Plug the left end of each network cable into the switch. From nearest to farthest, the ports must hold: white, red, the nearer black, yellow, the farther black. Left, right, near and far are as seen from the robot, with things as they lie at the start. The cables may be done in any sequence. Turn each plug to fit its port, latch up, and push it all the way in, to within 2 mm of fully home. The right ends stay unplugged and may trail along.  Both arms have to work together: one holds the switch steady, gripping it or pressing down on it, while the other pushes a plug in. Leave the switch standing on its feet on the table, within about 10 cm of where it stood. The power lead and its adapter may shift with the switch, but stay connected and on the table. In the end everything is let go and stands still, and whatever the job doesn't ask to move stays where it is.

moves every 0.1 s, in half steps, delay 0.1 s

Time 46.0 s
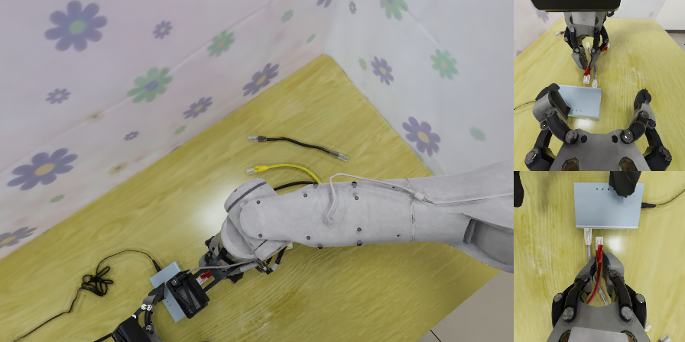C575 R474684251460587470440500580010e573605266 L466677235574524563565498424120e435607140

L502536479491502506500
R501502496 L502534479491502506500
L502534479491502506500
L502536479491502506500
L502534479491502506500
L502534479491502506500
L502536479491502506500
L502534479491502506500
R497502496 L502534479491502506500
R497506493500500498491 L502534479491502506500
R494506491 L502536479491502506500
R493506493 L502536479491502506500
R493504495 L502534479491502506500
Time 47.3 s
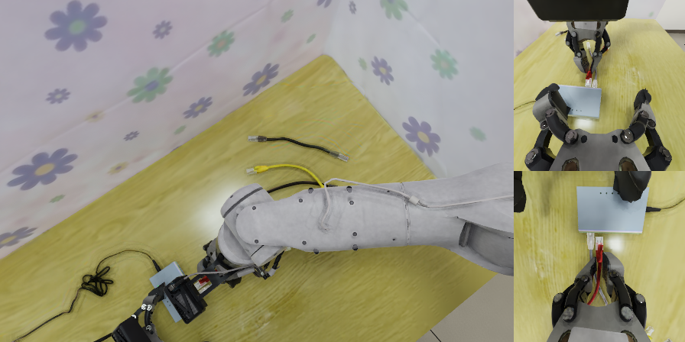C575 R473685248461587469439501580010e571606265 L466677235574524563565498424120e435607140

R493504497 L502534479491502506500
R494502499 L502534479491502506500
R496502499 L502534479491502506500
R496500499 L502536479491502506500
R493500497 L502536479491502506500
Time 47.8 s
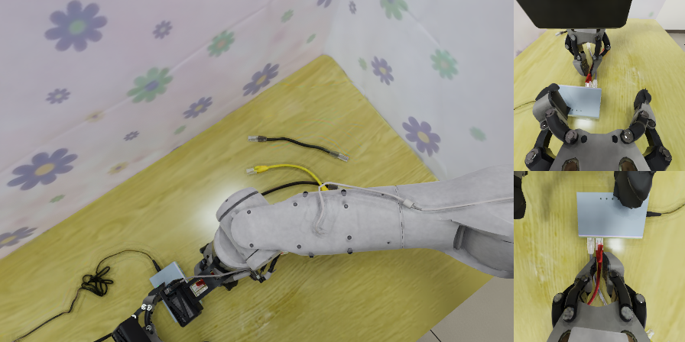C575 R472686248462587470440501580010e570606265 L466677235574524563565498424120e435607140

R491498496 L502534479491502506500
R491498494498502500491 L502534479491502506500
R492496491 L502534479491502506500
R492496491498504500491 L502534479491502506500
R490496490 L502534479491502506500
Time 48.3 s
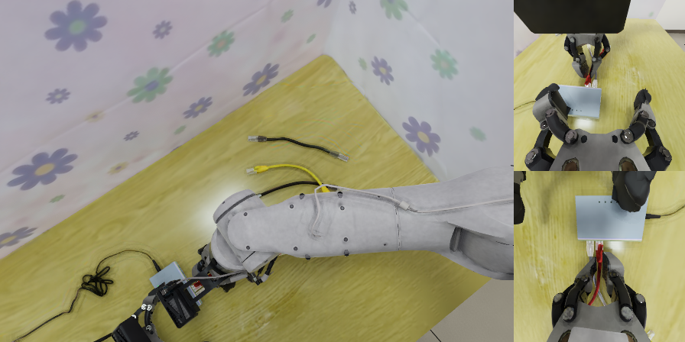C575 R470686247462587470441502581010e569606264 L466677235574524563565498424120e435607140

R490496490 L502534479491502506500
R490496490 L502534479491502506500
R488496490 L502534479491502506500
R488498490 L502534479491502506500
R488498492 L502534479491502506500
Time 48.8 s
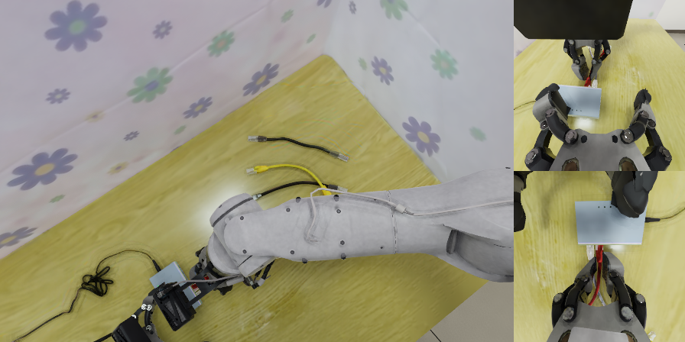C575 R469686246462588471442502581010e568607264 L466677235574524563565498424120e435607140

R490496492 L502534479491502506500
R490496492 L502536479491502506500
R490496492 L502536479491502506500
R490496492 L502534479491502506500
R490496492 L502534479491502506500
R490496492 L502534479491502506500
R490496492 L502534479491502506500
R490496492 L502534479491502506500
R495498497500500502514 L502534479491502506500
R500500500500500500510 L502534479491502506500
R498498500500500500507 L502534479491502506500
